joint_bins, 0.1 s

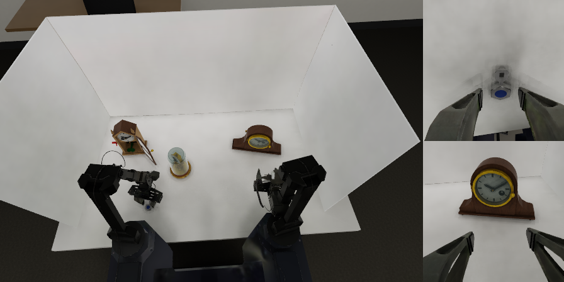R joints 12 8 91 13 -80 2, 251 -284 149, 94 -2 -33, -2 -100 0, 66. L joints -9 12 57 3 36 7, 172 274 21, -26 9 -96, -32 -95 0, 45. Camera -163 -31 1092, 53 -1 -85, -6 -100 -2

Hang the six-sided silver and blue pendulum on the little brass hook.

128 128 128 128 128 128 255 128 128 128 128 128 128 177
